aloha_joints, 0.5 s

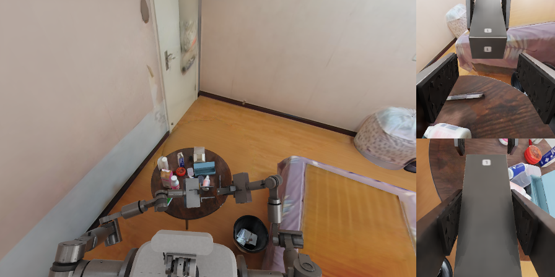R joints 139 -76 -96 -86 61 107 -77, 515 -166 740, 20 67 -71, 91 13 39, 37. L joints -118 -82 157 -101 -32 32 26, 506 -83 731, 28 -90 -33, -91 -14 -39, 53. Camera -114 -56 1858, 69 1 -72, 5 -100 3
[-2.061, -1.434, 2.746, -1.755, -0.552, 0.563, 0.459, 0.56, 2.433, -1.331, -1.682, -1.500, 1.069, 1.860, -1.336, 0.40]

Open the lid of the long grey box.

[-2.019, -1.524, 2.667, -1.737, -0.564, 0.643, 0.544, 0.44, 2.433, -1.331, -1.682, -1.500, 1.069, 1.860, -1.336, 0.28]
